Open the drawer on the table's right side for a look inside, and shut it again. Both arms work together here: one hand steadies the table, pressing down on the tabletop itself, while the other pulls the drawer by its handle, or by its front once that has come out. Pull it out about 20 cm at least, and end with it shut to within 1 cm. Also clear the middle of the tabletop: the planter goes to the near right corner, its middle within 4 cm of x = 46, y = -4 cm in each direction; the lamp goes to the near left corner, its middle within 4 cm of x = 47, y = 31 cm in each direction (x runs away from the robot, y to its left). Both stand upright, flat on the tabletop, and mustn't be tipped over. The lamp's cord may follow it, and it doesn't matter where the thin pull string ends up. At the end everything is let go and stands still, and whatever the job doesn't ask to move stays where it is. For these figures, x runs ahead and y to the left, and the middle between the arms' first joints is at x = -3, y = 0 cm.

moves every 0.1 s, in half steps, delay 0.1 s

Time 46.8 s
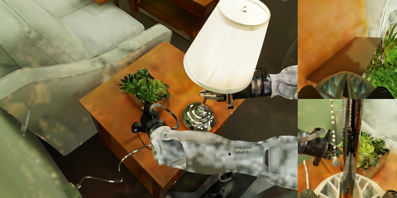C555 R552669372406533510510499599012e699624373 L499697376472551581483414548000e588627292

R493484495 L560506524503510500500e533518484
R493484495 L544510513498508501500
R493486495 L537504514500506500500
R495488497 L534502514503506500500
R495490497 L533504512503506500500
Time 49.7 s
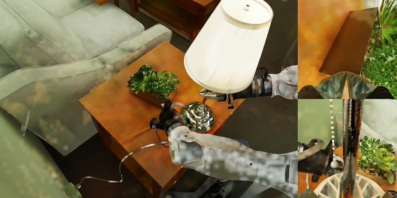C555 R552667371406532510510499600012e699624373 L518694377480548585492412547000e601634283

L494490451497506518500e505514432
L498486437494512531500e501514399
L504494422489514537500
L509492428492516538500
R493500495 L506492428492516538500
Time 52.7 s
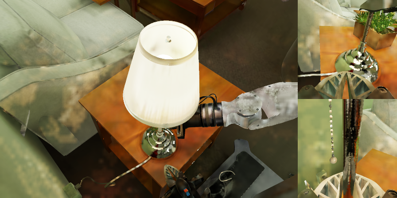C555 R507668343407535511512500599012e652624351 L518685309461538584587487547000e612619219

R496506485
R497508487
R500510487
R500508487
R500506487
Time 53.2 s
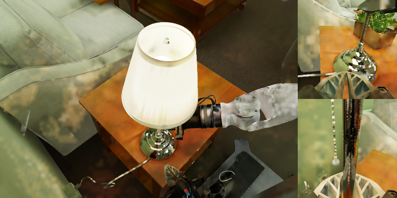C555 R506669343407534511512500599012e651623350 L518685309461538584587487547000e612619219

R503506487
R503506487
R503506487
R503506487
R503506487
R503506487
R502506490
R502506493
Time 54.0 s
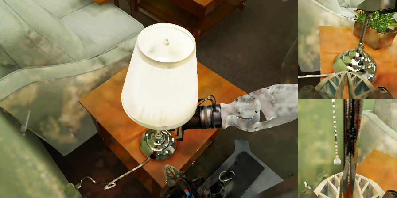C555 R506669342407534511511500599012e651623350 L518685309461538584587487547000e612619219

R502506496
R502506496
R502506499
R502506499
R503506500
R501506502
R501506502
R501506502
R503506503
R503506503
R503506503500500500514
R503506503500500500511
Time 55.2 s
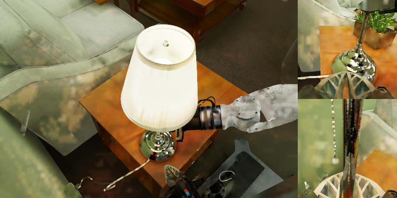C555 R506668341406534510510500599013e651623349 L518685309461538584587487547000e612619219

R505510503500500497507
R513530510499502493500
R513530510499502493500
R513530510499502493500
R513530510499502493523
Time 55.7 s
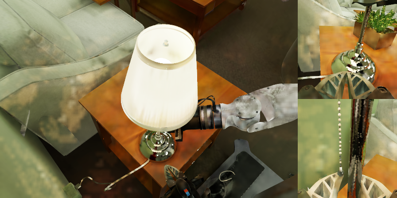C555 R504665340405531509509500600022e650623349 L518685309461538584587487547000e612619219

R513530510499502493523
R514532512499502493513
R514532512499502493500
R513532513499502493500
R514534514499502493500
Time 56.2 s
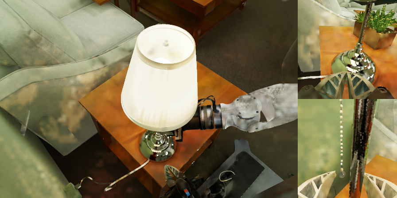C555 R504665339405531509509500600044e651623350 L518685309461538584587487547000e612619219

R514534514499502493500
R544532511499502493500
R574532510501504492500
R589536505501502492500
R562534504499502493500
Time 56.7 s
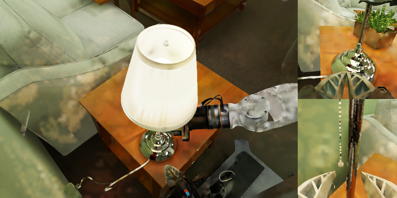C555 R512664339405531509509500600044e657626352 L518685309461538584587487547000e612619219

R561536512497504493500
R577534515494504492500
R590540523491506492500
R561538518494504492500
R551540531487508490490
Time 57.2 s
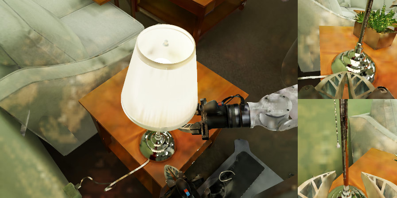C555 R526664340405531509511504599044e671631356 L518685309461538584587487547000e612619219

R557540552477512490490
R559546555480512491494
R558546556478514492491
R561544556472514491491
R554544551478512489495
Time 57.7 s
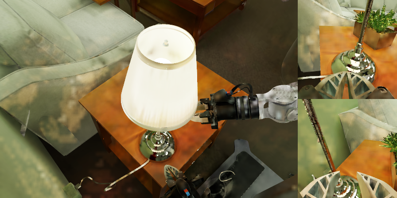C555 R536666350407534511519523595030e682632358 L518685309461538584587487547000e612619219

R554542551480512491491
R560544552474512493491
R556546550480510491495
R552542545481510489491 L519500523497494503500
R552538543478510492492 L536500548494490505500
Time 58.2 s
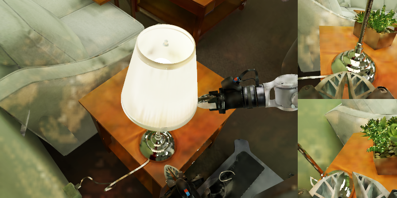C555 R545669361408538512528541587017e692632360 L518685309459538583587488548000e612619219

R556542550478512492495 L554500564495492504500
R542540533485508491500 L534498542
R535538531485506491500 L533500541497494503500
R537540537478508492500 L538502547491490505500
R544544552478512492500 L554500564494492502500
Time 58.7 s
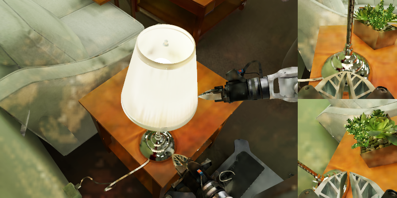C555 R552671370409540512534554577011e698632360 L526686320451541577583496555000e621621222

R536542532487508490500 L534498542
R529542533487508490494 L528498544497494503500
R524542540478510492494 L528502554494490505500
R526546551475512492500 L542496574497490505500
R522538531487508493500 L525496547498494501500
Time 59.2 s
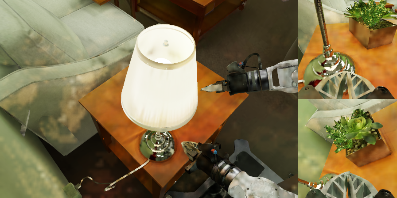C555 R556674380411544513541565564002e700631360 L535687332444544571579503561000e628624228

R515536534487508493496 L514498553498496501500
R510542541478510492500 L502506563494490502500
R508542555478512492500 L510504582496490501500
R509534534487508493500 L504498553
R505536532487508493500 L492502550498496501500
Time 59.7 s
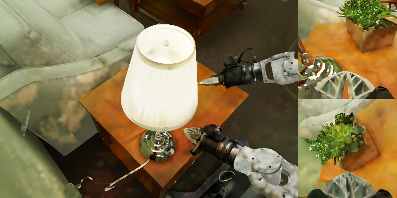C555 R555677391413547515547573550000e696632361 L538688346439545565575507566000e630630239

R499542540479510493500 L477512557494494499500
R498544555477512493500 L476506576497494500500
R505536535485508494500 L482500548
R504534533485508494500 L481504546497496500500
R499540540478510492500 L470510555494494499500
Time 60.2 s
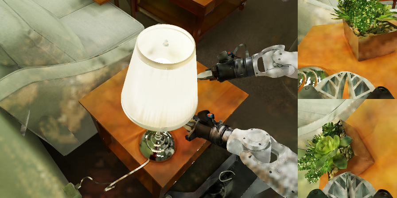C555 R552681400414549515551578536000e689631362 L533691358436548560572510569000e626634251

R498540555477514493500 L464504573497494500500
R506534533485508494500 L478502546
R498540530484508493500 L474504541499502498500
R484546538477512493500 L462512546496504498500
R483544542478512495500 L455506549
